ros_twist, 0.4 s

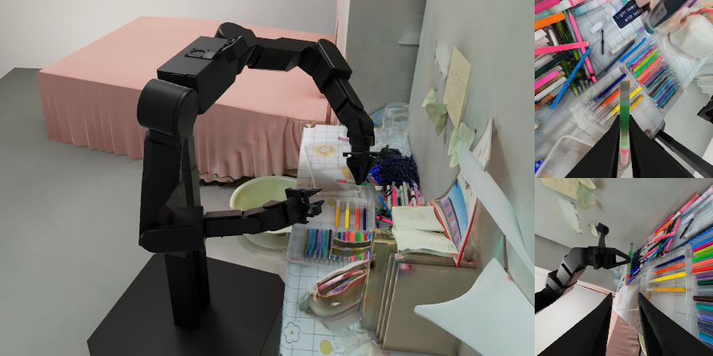R 446 34 143, 56 83 -3, 34 -26 -91, 34. L 541 173 127, 16 -47 -87, -46 -81 35, 11. Base. Camera 719 -1201 1067, -27 78 -56, 94 33 0

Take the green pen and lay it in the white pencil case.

right_twist: {linear: {x: 0.011, y: 0.037, z: -0.029}, angular: {x: 0.04, y: -0.07, z: -0.15}}
right_gripper: {position: 0.035}
left_twist: {linear: {x: -0.001, y: -0.087, z: 0.021}, angular: {x: -0.29, y: -0.01, z: 0.35}}
left_gripper: {position: 0.000}
cmd_vel: {linear: {x: 0.000, y: 0.000}, angular: {z: 0.000}}
